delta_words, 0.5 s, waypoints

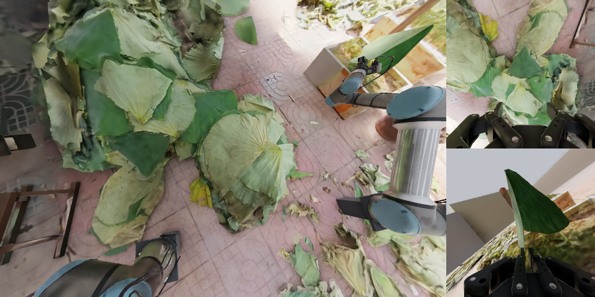R 960 545 761, 66 9 75, 57 60 -57, 11. L -336 211 63, -7 87 49, -99 -1 -13, 88. Camera 826, 8 96 28, 100 -8 0

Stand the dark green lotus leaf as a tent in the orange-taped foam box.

R left 16 down 1 away 4 cw 1 tipleft 1 close 1
